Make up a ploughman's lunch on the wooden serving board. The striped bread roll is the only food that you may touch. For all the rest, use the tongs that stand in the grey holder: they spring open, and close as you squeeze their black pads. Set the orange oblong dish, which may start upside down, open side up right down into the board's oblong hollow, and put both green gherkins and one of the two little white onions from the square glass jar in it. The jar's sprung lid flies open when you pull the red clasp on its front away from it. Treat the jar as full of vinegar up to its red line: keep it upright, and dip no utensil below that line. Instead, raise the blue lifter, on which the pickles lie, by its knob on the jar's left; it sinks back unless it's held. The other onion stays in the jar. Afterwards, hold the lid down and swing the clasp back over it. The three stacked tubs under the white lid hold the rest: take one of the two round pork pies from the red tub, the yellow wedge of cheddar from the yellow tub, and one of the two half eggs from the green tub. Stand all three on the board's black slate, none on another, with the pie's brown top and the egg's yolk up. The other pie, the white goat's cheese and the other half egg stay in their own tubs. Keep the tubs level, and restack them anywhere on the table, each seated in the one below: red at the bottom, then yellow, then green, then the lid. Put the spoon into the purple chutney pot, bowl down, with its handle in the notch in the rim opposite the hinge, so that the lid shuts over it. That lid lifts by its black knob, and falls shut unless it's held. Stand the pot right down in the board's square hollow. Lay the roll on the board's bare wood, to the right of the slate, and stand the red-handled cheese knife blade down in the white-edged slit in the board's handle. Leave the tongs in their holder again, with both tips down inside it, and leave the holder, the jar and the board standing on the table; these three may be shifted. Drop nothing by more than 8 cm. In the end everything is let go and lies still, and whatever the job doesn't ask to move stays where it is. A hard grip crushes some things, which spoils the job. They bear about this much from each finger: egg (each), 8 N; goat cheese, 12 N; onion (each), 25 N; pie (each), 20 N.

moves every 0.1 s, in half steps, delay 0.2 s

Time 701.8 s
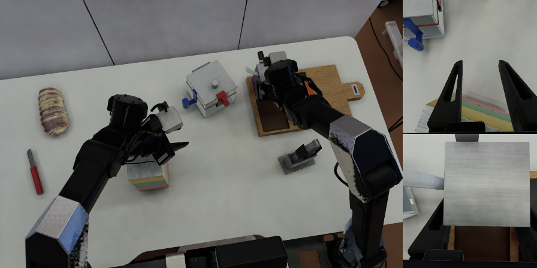C571 R547713365487570571598499518060 L489689314566567534546501411041

R501506496
R500506498
R500506498
R500506498
R500504498
R500504498
hold
R502502498498500500527
R502502498498502500527
R499498504502502500519
R497494508
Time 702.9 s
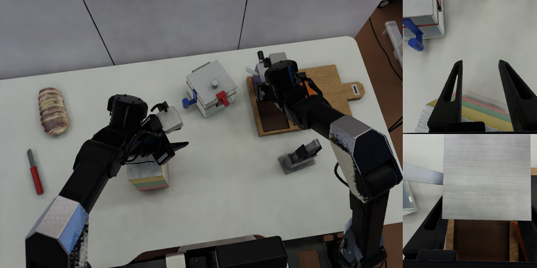C571 R547714364488571569598499518074 L489689314566567534546501411041

R499496506
hold
hold
R505462472
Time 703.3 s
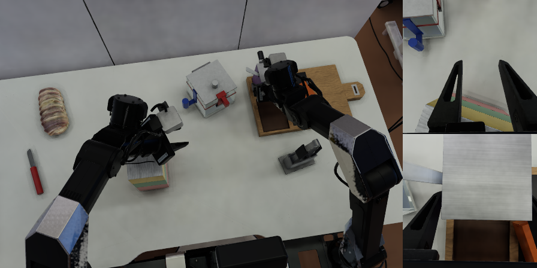C571 R547714364488571569598499518085 L489689314566567534546501411041

R512426443500500500500
R535426439492490499500
R553440450486482498500
R558468471486488498500
R566482481485490495512
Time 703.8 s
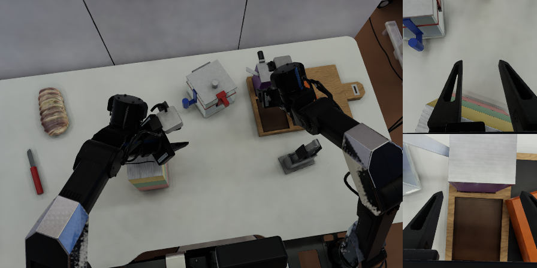C571 R550707356486575564597498523085 L489689314566567534546501411041

R571492478479484494512
R564494483483490495507
R565492489485492495500
R560494484485488495500
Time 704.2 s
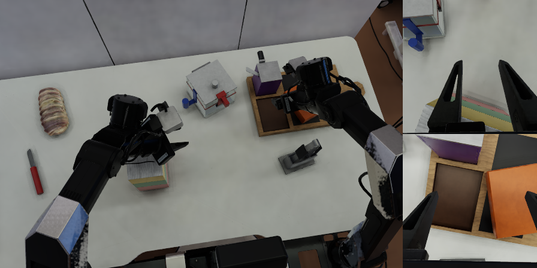C571 R561706350484584551594497535096 L489689314566567534546501411041

R557496485485490495500
R542498493490496496500
R531504497492496499500
R525512494490494498500
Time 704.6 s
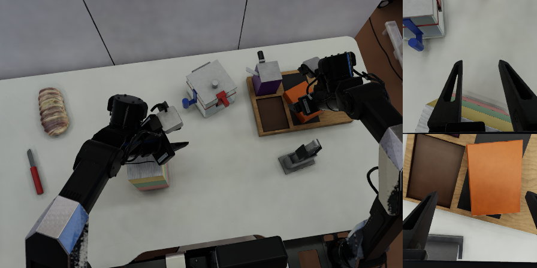C571 R571706347483589541590497543096 L489689314566567534546501411041

R525514494490496498500
R519512495492496499500
R517510497494496499500
R515510496
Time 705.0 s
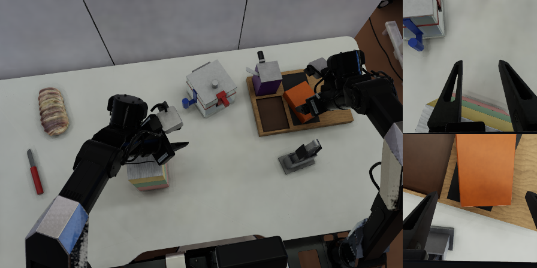C571 R576707346483592536589498546096 L489689314566567534546501411041

R515510496496498499500
R513510494494496499500
R511506498494496499500
R506504499
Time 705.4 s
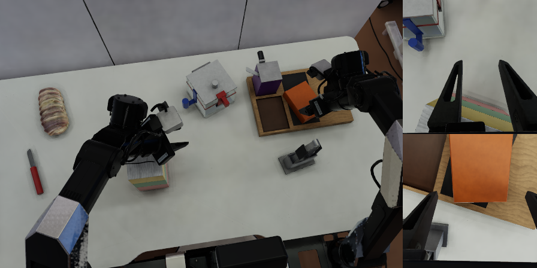C571 R578709345484593533588498548096 L489689314566567534546501411041

hold
hold
hold
R496526499
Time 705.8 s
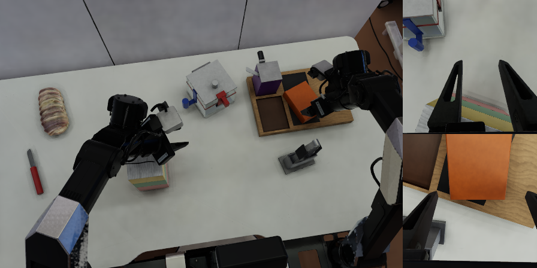C571 R579710345484594531587499549096 L489689314566567534546501411041

R494552497500502500500
R494568497
R494566499
R496544501
R496526497
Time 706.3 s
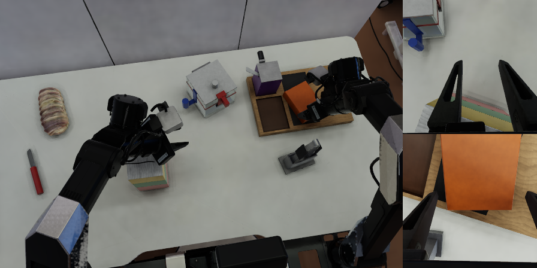C571 R579718346483593532587499548096 L489689314566567534546501411041

R498514500
R498508500500500500465
R500506498500500500465
R500502498500500500478
